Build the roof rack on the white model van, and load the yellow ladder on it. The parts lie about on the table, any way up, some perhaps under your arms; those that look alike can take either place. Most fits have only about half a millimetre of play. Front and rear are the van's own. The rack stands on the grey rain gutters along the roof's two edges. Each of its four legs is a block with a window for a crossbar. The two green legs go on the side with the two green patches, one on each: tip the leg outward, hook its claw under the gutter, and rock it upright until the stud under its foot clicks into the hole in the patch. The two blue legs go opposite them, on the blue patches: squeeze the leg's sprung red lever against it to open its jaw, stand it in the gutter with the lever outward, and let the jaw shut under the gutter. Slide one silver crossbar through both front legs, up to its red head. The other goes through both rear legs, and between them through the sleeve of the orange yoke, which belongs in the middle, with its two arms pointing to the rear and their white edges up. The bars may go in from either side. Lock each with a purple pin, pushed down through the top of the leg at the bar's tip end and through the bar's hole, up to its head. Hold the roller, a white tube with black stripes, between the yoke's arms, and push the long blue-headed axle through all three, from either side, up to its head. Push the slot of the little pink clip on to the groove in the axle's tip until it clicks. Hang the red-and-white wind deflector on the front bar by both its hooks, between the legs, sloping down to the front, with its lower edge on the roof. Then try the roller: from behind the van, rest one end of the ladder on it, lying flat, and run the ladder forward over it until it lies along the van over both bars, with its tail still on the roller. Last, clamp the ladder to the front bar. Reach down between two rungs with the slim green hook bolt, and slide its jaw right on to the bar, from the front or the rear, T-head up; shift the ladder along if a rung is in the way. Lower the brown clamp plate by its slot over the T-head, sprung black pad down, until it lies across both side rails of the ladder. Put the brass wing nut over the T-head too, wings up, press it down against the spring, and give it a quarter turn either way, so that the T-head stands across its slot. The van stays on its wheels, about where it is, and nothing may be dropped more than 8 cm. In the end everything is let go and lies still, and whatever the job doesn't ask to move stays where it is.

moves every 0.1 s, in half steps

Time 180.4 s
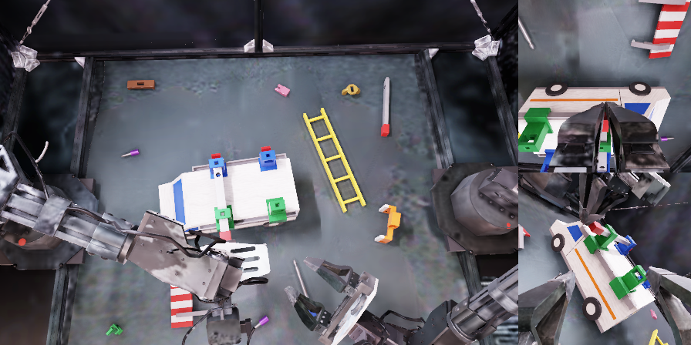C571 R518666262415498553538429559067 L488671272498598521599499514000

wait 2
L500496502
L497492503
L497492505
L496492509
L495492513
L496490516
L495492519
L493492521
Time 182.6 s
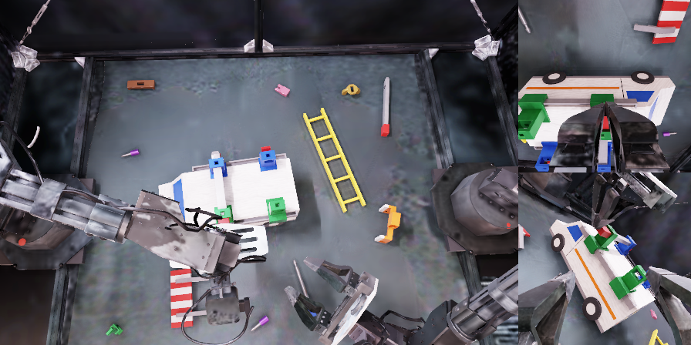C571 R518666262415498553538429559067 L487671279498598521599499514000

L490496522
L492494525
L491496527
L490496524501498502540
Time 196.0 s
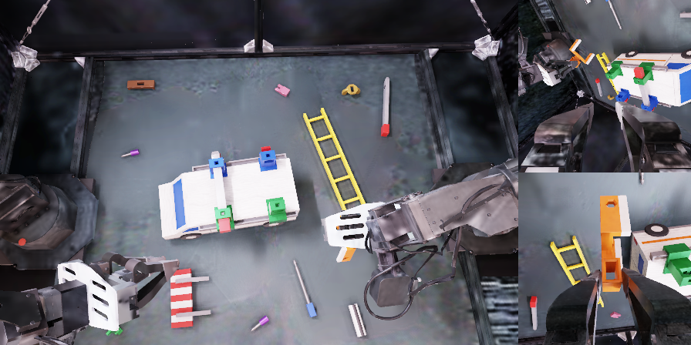C571 R540662282486598510402487486016 L475629262568567529573437474024

R432452477476482515490 L550506465526508488500
R430450476476482515490 L552504463526508486500
R426446474476480515490 L557504462527508484500
R432448477478482515490 L550504465522508485500
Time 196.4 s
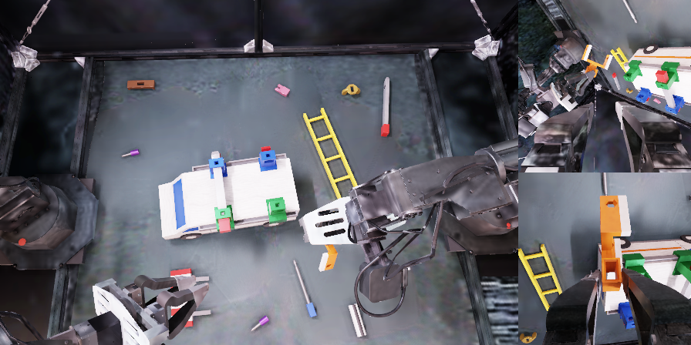C571 R530656279480598495405479477016 L485633255574557536567438460024

R432448477478482515490 L555508477519506488500
R430446476476480515490 L565512485517506488500
R432446477476480515490 L567516494515504489500
R429442478476482515490 L544502505506502491500
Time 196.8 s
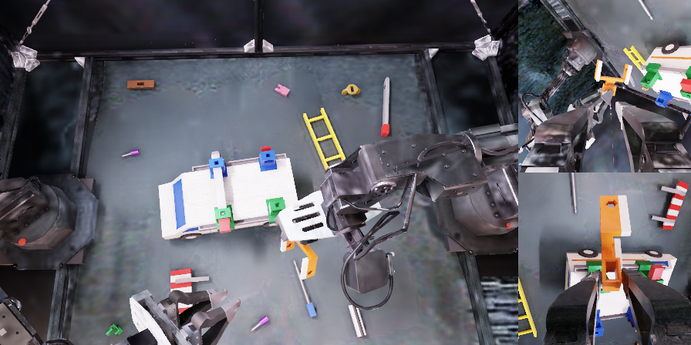C571 R519650276476595480410471468016 L495638252577550539563441450024

R432444477476482515490 L517490506501500494500
R438446476478482515490 L503484503499500494500
R459456484485488511490 L501482502499500494500
R463464483487492511490 L499482504
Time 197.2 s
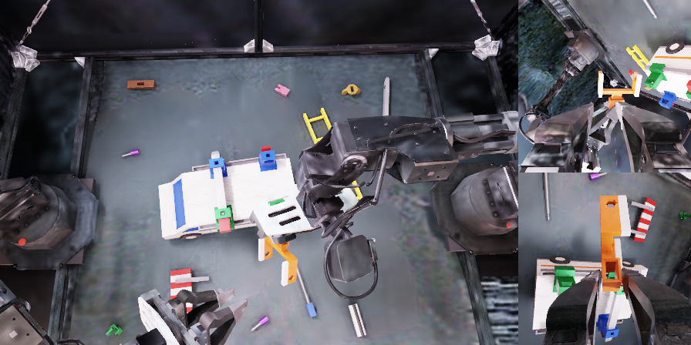C571 R511645274474591469414464464016 L496638252578549539563441449024

R464468479487490511490 L499484504
R464472481487490511490 L497484503
R469470484489492510490 L499486506
R474472487492494508490 L497488503
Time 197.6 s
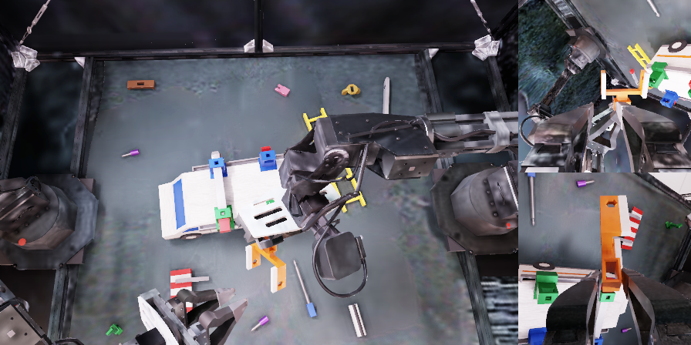C571 R505644271474589462417459461016 L496637252579548539562440449024

R478472488492496508490 L498492501
R480474489492496508490
R482474489494496509490
R482472489494496509490
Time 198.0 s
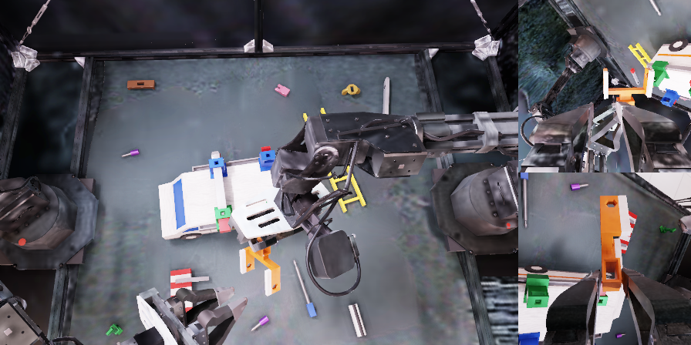C571 R503644270474587459419457461016 L496636252579547539561439450024

R484472490494496509490
R486472490494496507490
R490472491494498507490
R493474494496498507490
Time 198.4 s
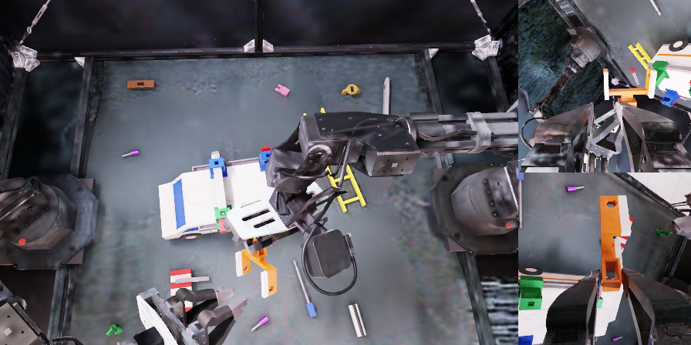C571 R502644270474587457419456460016 L496636252579547539561439450024

R495474495496500507490
R493474494496500507490
R495474495498500508490
R497478497
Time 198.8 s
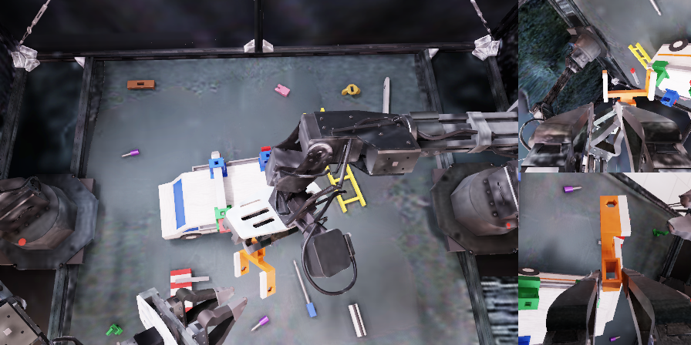C571 R501643269473586457420455461016 L496636252579547539561439450024

R499482498
R499484498
R500488498
R500494498
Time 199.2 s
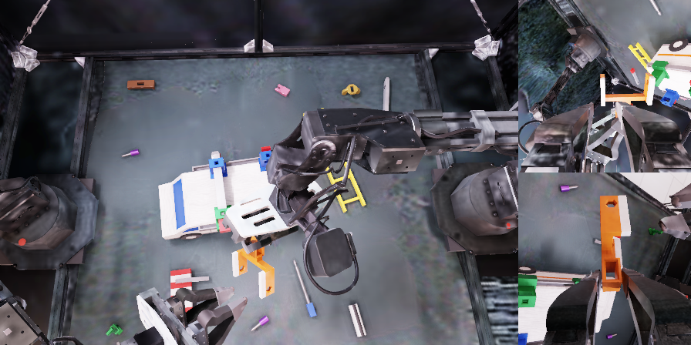C571 R501641269471585457421453461016 L496636252579547539561439450024

R500498498
hold
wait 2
L515512508
L526518513
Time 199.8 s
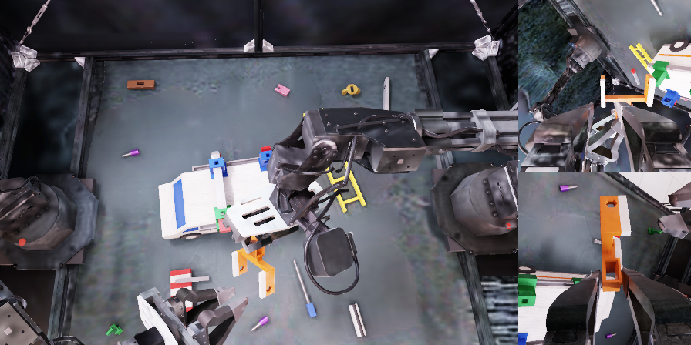C571 R501641269471585457421453461016 L497636252579547539561439450024

L529526517
L527528517
L522530512
L518528509
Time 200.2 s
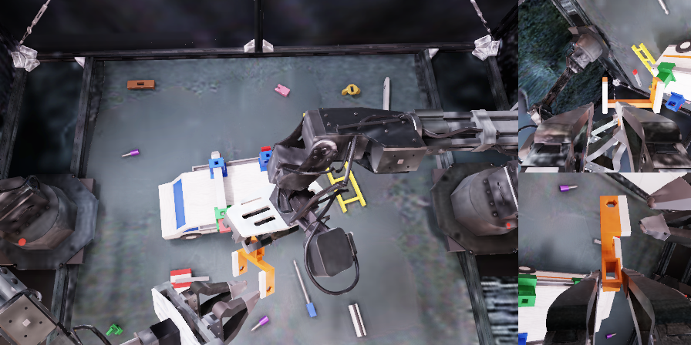C571 R501641269471585457421453461016 L501638254580547538560438450024

L516526510
L514524510
L514524510
L514524510
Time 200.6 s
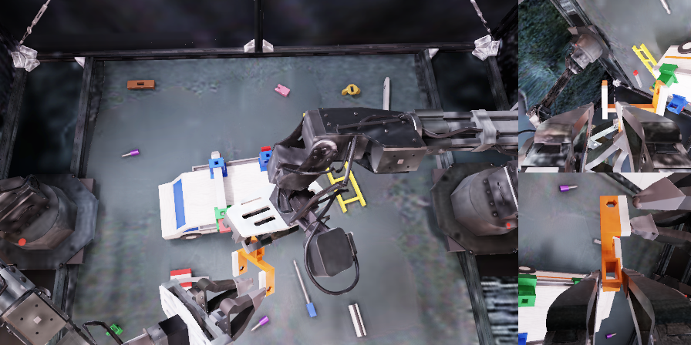C571 R501641269471585457421453461016 L503639255580547538560438450024

L514522510
L513522507
L509520506
L505516503
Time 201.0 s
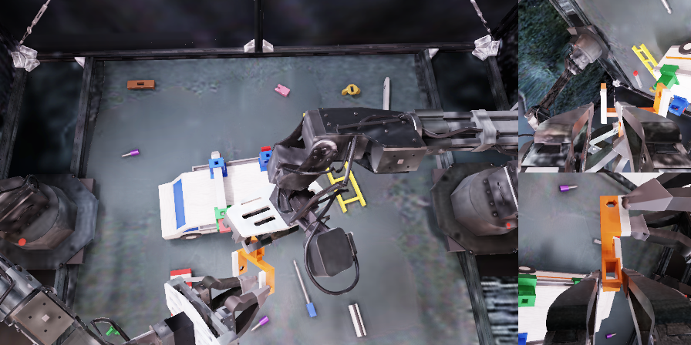C571 R501641269471585457421453461016 L504640256580547538560438450024

L503516503
L503516503
L503514503
L501512502
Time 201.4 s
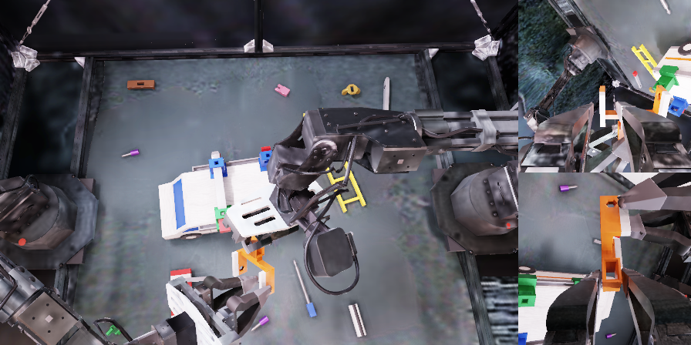C571 R501641269471585457421453461016 L505641256579547539561439450024

L501508502
L500508502
hold
hold
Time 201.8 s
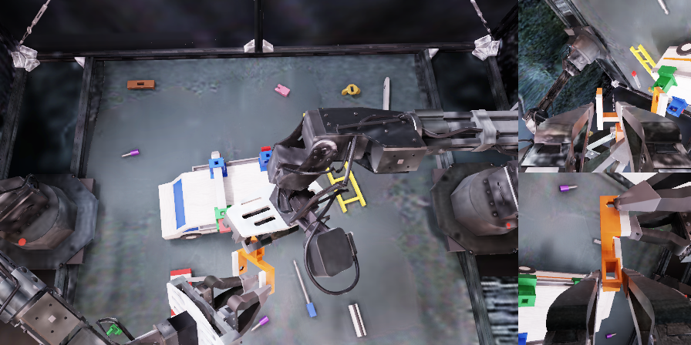C571 R501641269471585457421453461016 L505642256579547539561439450024

hold
hold
L500500500500500502475
L500498500500500500475
L500500500500500502489
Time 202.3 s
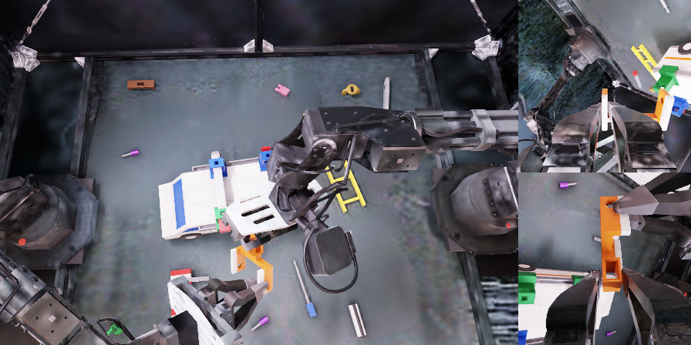C571 R500641270471586457421453461016 L505642256579547539561439449005

R504500493 L498500500498500501495
R503500495 L498502500498500501495
R503500495 L498500500498498501495
R503500495
R503500495
R503500495
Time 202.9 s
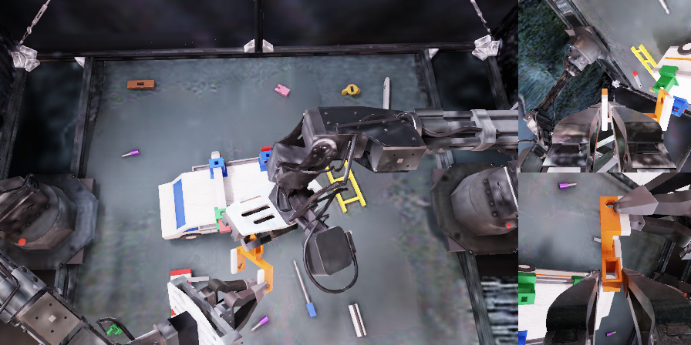C571 R500641270471585457421453461016 L505642256579547539561439449005

R503500497
R501500496
R501500496
R501500496
R501498496
R501500496
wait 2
R501500496499498498514
R501498496498498500510
R500500498500498500507
R493502513 L502496499
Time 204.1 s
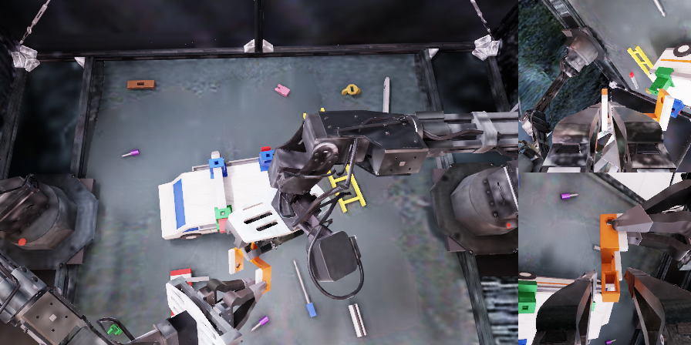C571 R502640267473585455421453460025 L504642257578549539563440451005

R491502518 L502496499
R494502515 L504496499
R498496516 L503496497
R500488516
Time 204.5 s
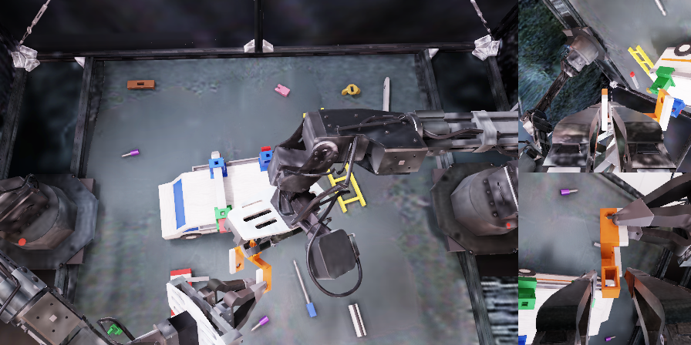C571 R501640269472585456421453460025 L505642257578548539562440450005

R510464525
R519440533
R516452527
R508478516
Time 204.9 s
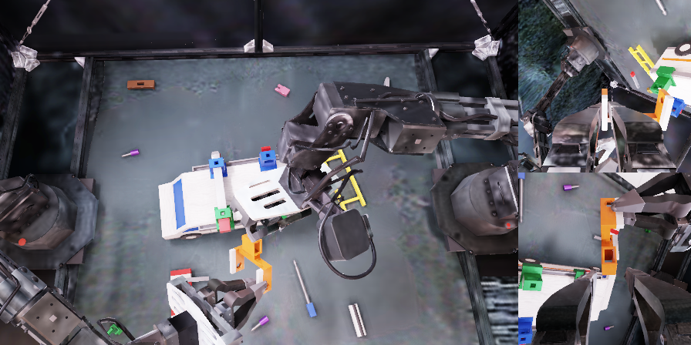C571 R503633273472585456422453460025 L505642257578548539562440450005

R503496505
hold
hold
hold
R498470501498504501525
